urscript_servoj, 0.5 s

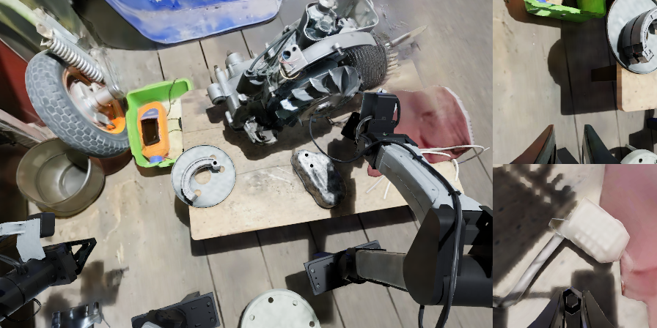R joints -19 91 48 -12 15 21, 344 -391 63, 44 -43 -79, -70 -71 0, 14. L joints 46 81 69 -79 34 48, 227 326 174, 40 -40 -83, -12 -92 38, 20. Camera 144 1 750, 26 -7 -96, -28 -96 0
servoj([-0.3246, 1.5801, 0.8292, -0.2132, 0.2693, 0.3730]) # right
rq_move(219) # right
servoj([0.7948, 1.4070, 1.2058, -1.3775, 0.5986, 0.8368]) # left
rq_move(203) # left

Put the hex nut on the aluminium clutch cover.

servoj([-0.3005, 1.5332, 0.7986, -0.2285, 0.2859, 0.3941]) # right
rq_move(231) # right
rq_move(202) # left
